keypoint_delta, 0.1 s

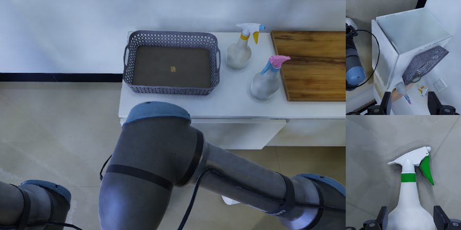R -154 1069 213, -1 99 10, -53 -9 84, 61. L -491 562 210, 73 46 50, -23 -53 82, 50. Camera 1174, 1 89 46, 100 -1 0

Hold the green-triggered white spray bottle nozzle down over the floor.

R502505498501502502496498509 L499506498499491507505495501
